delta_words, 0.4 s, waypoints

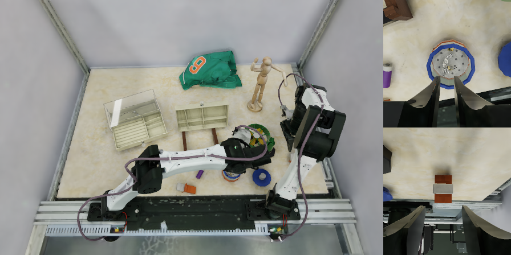R 402 885 404, 2 95 -32, 100 1 8, 47. L 133 856 321, 11 85 51, 97 1 -22, 17. Camera 952, -3 87 50, 100 3 0

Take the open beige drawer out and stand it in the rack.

R right 0 open 1 L left 90 up 22 away 36 tipnear 4 cw 24 tipleft 12 open 1
